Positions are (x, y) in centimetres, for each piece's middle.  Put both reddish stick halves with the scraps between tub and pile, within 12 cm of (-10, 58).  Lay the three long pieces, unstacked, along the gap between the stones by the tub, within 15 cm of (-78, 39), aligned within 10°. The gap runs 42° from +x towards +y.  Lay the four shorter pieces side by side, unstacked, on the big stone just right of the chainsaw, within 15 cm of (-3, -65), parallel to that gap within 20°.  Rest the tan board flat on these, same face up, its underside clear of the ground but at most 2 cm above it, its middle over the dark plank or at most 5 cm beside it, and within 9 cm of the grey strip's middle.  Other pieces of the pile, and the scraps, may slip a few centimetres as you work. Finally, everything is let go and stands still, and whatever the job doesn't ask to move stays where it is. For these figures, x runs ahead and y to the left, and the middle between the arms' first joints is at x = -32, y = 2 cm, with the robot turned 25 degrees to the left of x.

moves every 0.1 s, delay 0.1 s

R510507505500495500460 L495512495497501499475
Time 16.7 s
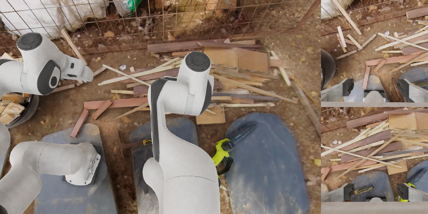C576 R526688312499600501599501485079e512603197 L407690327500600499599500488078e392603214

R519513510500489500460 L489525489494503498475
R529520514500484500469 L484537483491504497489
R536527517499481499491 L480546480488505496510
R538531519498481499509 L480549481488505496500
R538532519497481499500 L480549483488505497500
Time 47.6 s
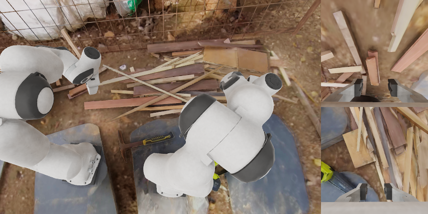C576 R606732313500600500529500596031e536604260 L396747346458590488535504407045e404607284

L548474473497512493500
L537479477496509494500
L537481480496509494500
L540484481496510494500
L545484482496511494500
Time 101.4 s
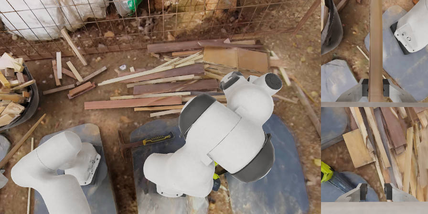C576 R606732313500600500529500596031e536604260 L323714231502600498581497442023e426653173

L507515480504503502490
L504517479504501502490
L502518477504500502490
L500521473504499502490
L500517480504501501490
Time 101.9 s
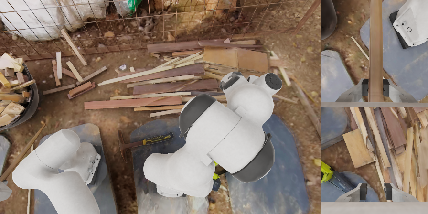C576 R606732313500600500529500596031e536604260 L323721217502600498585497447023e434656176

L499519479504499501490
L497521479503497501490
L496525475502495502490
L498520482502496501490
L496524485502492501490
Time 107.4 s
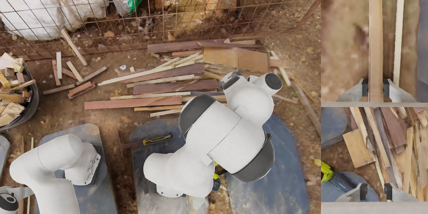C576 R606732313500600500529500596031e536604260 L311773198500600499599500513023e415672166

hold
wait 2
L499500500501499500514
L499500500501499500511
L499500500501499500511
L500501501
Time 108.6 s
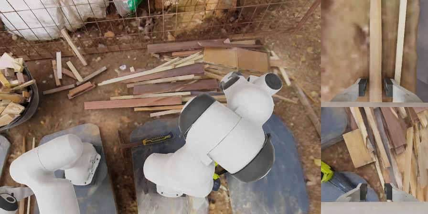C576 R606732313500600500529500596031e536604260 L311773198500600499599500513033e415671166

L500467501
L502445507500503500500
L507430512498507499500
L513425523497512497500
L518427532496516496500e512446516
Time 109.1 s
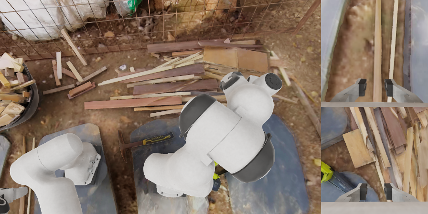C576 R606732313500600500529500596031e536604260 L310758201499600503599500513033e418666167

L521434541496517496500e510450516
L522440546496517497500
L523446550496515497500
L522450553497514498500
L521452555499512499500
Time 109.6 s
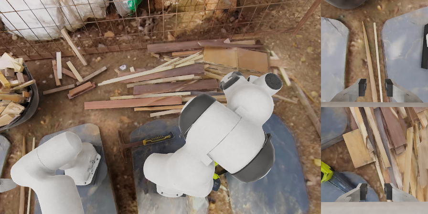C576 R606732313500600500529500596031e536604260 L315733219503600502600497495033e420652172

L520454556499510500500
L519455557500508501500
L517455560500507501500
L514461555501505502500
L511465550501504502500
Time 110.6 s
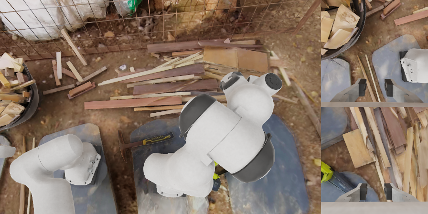C576 R606732313500600500529500596031e536604260 L328708256505600501597495478033e410643173

L512477532503501503500
L513478534503502503500
L515479536503501503500
L518479540503501503500
L515482533503501503500e471510493
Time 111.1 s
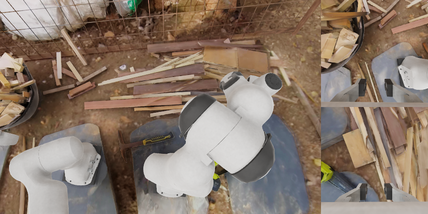C576 R606732313500600500529500596031e536604260 L333702269504600502597497475033e403642172

L516483535503501503500e469507495
L518485537503500503500
L521484541504500503500
L517486535503500504500
L518489535503500504500
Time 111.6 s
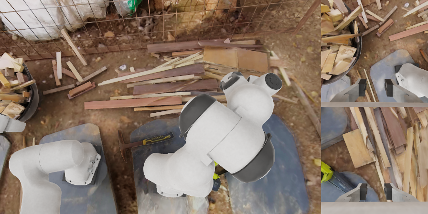C576 R606732313500600500529500596031e536604260 L341698282503600503596498474033e392640173

L520492536502499504500
L522493539502499504500
L518495533501499503500e471482516
L519497534500499504500e470478520
L521499535500499503500
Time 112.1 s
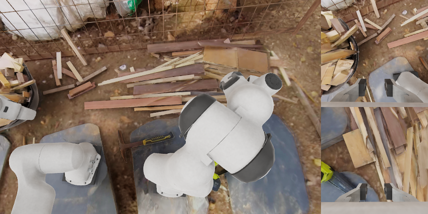C576 R606732313500600500529500596031e536604260 L350697294500600506596502474033e382636176

L525500539501499504500
L520500533500499504500
L522503532500499504500
L524506532500499503500
L527508535501499503500
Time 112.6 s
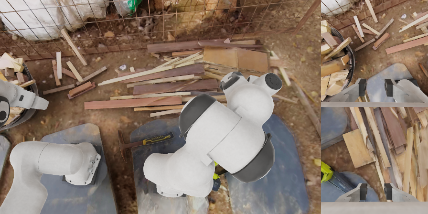C576 R606732313500600500529500596031e536604260 L359699305497600506596504474033e373628184

L522507530501500503500
L524510530500500503500
L526512530500500503500e485470543
L529514532501500503500e486469549
L524511528501500503500
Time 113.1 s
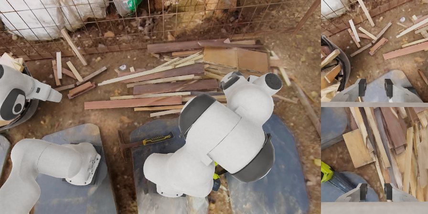C576 R606732313500600500529500596031e536604260 L370704314496600506596505474033e368619196

L525515527501500503500
L524517527501500503500
L527520529502501503500
L522517525501501503500
L524520524501501503500
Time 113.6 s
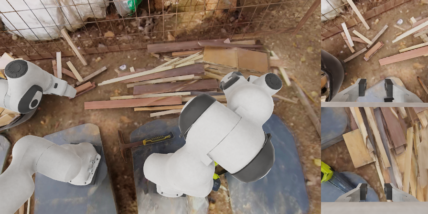C576 R606732313500600500529500596031e536604260 L381711321495600506596507473033e366610212

L525522524501501503500
L528524527502501503500
L523519524501501503500
L524521524501503502500
L527522525501504502500
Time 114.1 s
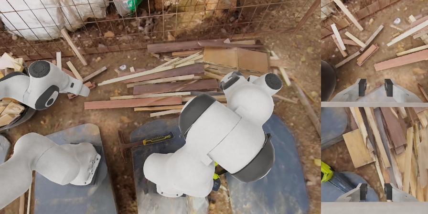C576 R606732313500600500529500596031e536604260 L392721325493600506596508472033e371602230

L531524525502506502500
L526519523502505502500
L528520521502507502500
L531521521502510502500
L537523520503512501500
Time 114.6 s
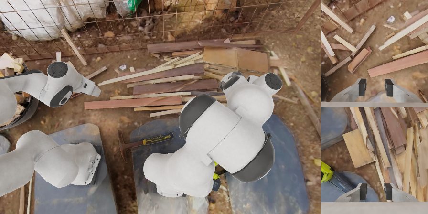C576 R606732313500600500529500596031e536604260 L402730329493600506594508466033e380598248

L531518518503512501500
L532519516503516501500
L534518515503520501500
L533515514503520500500
L536515511503523500500
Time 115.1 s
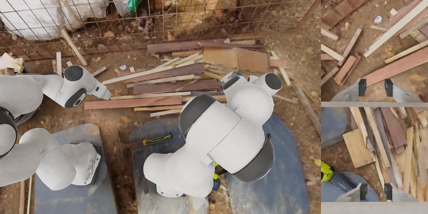C576 R606732313500600500529500596031e536604260 L414738330495600508588508452033e394598261

L540514508503526500500
L542513504504530500500
L543511501504531500500
L542509499504532499500
L539507498503531498500
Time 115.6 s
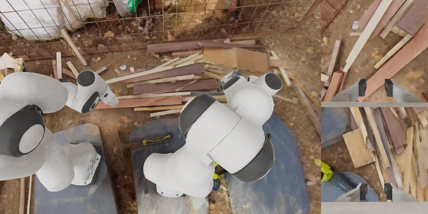C576 R606732313500600500529500596031e536604260 L427744328499600510570508429033e407600267

L536505499503531498500
L535503499503531497500
L535502500503531497500
L537503500503531497500
L536505501502529497500
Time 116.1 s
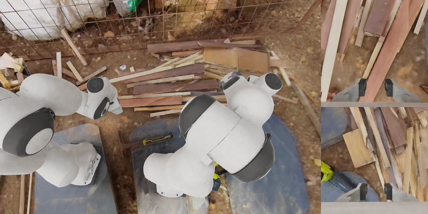C576 R606732313500600500529500596031e536604260 L439748322505600509540506408033e412602270

L534506502502526497500
L530507504502523497500
L523504508503516497500
L518505510503512497500
L515506511503510498500
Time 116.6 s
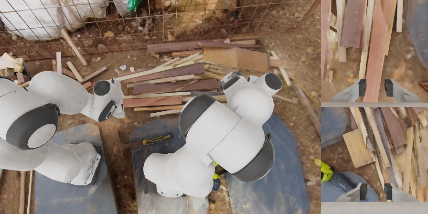C576 R606732313500600500529500596031e536604260 L447751318509599506516505401033e414604275

L514506511503509498500
L514506511503509498500
L514506510503509498500
L515506510503509498500
L516505510503509498500
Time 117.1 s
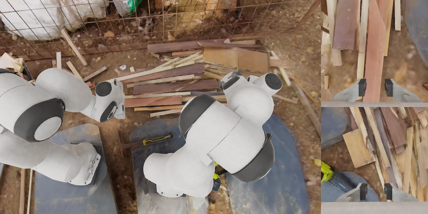C576 R606732313500600500529500596031e536604260 L448755318509599505511504401033e415607279

L515502510503508498500
L514500511503507498500
L513497511504506498500
L513496511504506498500
L512495511504506498500
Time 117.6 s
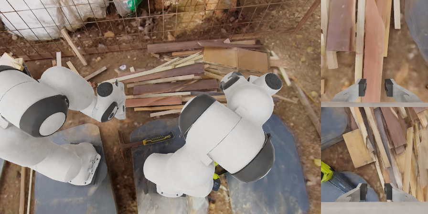C576 R606732313500600500529500596031e536604260 L449757318509599505509504400033e416608282

L512495511503506498500
L510496509503504498500
L506498507502503499500
L502500503
hold
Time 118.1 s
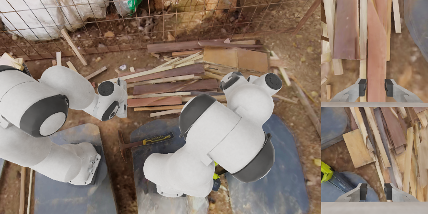C576 R606732313500600500529500596031e536604260 L452756320512599507504507400033e417608282

hold
hold
hold
hold
hold
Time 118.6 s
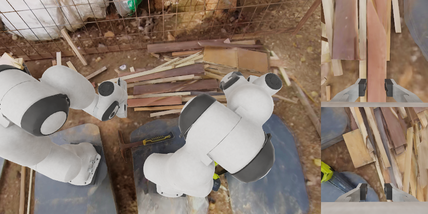C576 R606732313500600500529500596031e536604260 L452756320512599507503507400033e417609282

hold
hold
hold
L502508498500500500534
L502516496500501500534
L502517496500501500521
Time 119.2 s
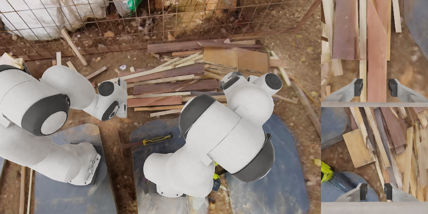C576 R606732313500600500529500596031e536604260 L452756320512599508503507400056e417609283

L502519497
L503519500
L503517502
L504516503
L503514503
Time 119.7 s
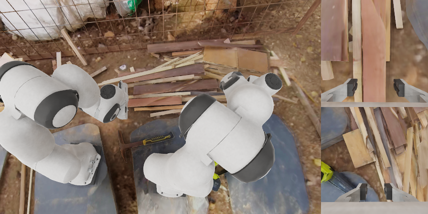C576 R606732313500600500529500596031e536604260 L452762319511599507502507400066e421613287

L503513503
L503511502
L503510502
L503510502
L503509502
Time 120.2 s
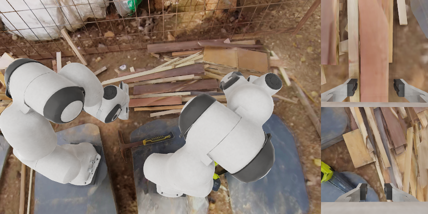C576 R606732313500600500529500596031e536604260 L453766319511599507502507400066e423617291

L502507502
L502505502
L501503501
L501503501
L501503501
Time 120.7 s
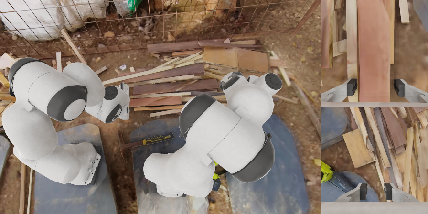C576 R606732313500600500529500596031e536604260 L453768319511599508502507400066e424618292

L501503501
L501503501
L501502501
L501502501
L501502501
L501502501
L501502501
L501502501
L501502501499500500460
L501502501499500500460
L501503499499500500460
L501503498499500500460
L501503498499500500460
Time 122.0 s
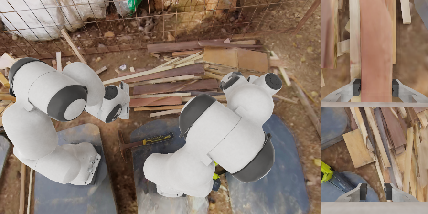C576 R606732313500600500529500596031e536604260 L453767320512599508502508400049e424618292

L501503498499500500460
L501494493
L501485489
L501469486
L501452484
L500443483
